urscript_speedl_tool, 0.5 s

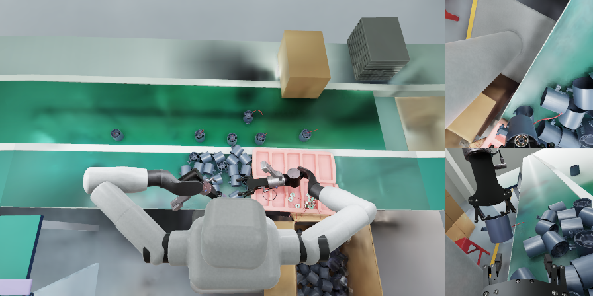R 76 1223 224, -98 18 -12, -4 39 92, 69. L -26 1193 172, 37 92 -12, -42 28 86, 22. Camera 1347, -1 95 32, 100 1 0

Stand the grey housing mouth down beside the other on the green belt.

speedl(in_tool([0.053, 0.041, -0.036, -0.11, 0.33, 0.54]), a=5) # right
rq_move(0) # right
speedl(in_tool([-0.052, 0.052, -0.052, 0.37, -0.45, -0.35]), a=5) # left
rq_move(255) # left
